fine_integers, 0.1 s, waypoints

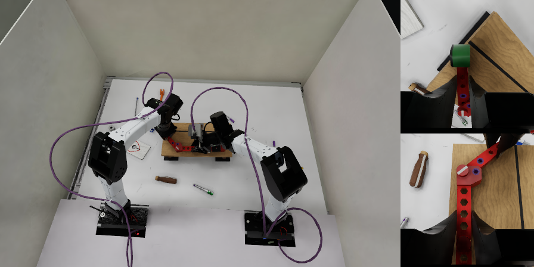R 288 29 99, -5 88 -48, 100 6 1, 22. L 339 150 101, 23 20 -95, 68 -73 1, 17. Camera -108 -23 984, 47 2 -88, 5 -100 0
28786,2921,9927,-15100,-16044,-9056,2198,33900,14986,10095,-27958,-11027,-4398,1735

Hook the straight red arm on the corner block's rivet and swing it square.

28952,3248,9644,-15224,-16195,-9077,1006,33692,14526,10019,-28123,-11071,-3949,268
